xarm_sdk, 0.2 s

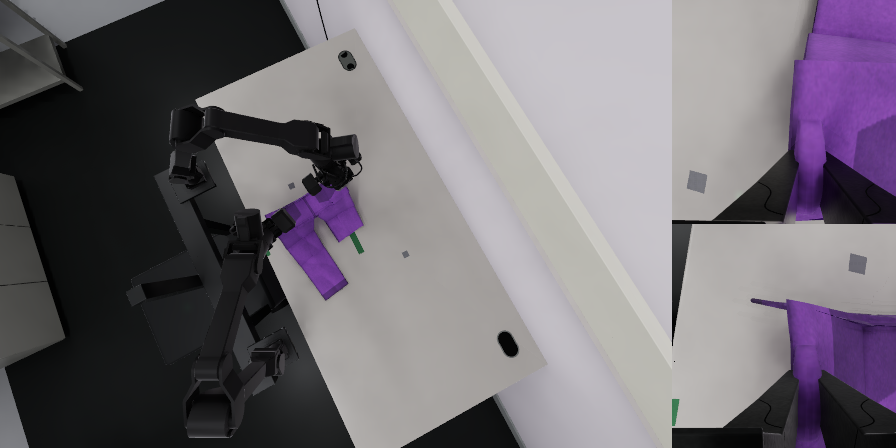R 174 35 159, 19 43 -88, 96 11 26, 12. L 433 78 147, 22 -25 -94, -97 -14 -19, 12. Camera 319 -130 879, 5 11 -99, 89 -46 0
right.set_servo_cartesian([173.5, 35.3, 158.7, 163.8, -22.9, 103.1])
right.set_gripper_position(124)
left.set_servo_cartesian([433.2, 77.7, 146.9, -168.4, -16.1, -85.0])
left.set_gripper_position(130)

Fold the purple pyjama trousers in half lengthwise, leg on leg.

right.set_servo_cartesian([168.2, -1.7, 204.1, 156.1, -16.6, 109.9])
right.set_gripper_position(0)
left.set_servo_cartesian([428.8, 53.6, 197.2, -162.2, -21.6, -82.5])
left.set_gripper_position(0)
